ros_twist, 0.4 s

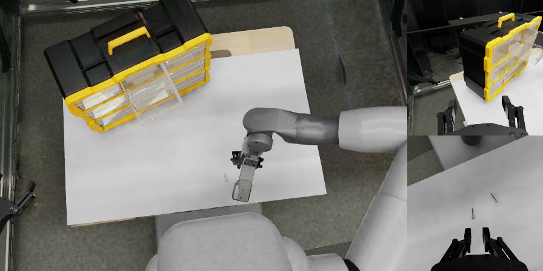R 267 -105 81, -16 8 -98, 33 94 2, 18. L 257 437 321, 90 -35 -26, -36 -93 1, 72. Camera 131 27 1132, 22 -2 -97, -11 -99 0

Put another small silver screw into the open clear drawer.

right_twist: {linear: {x: -0.003, y: -0.003, z: -0.064}, angular: {x: -0.02, y: -0.02, z: 0.05}}
right_gripper: {position: 0.019}
left_twist: {linear: {x: 0.000, y: 0.000, z: 0.000}, angular: {x: 0.00, y: 0.00, z: 0.00}}
left_gripper: {position: 0.072}
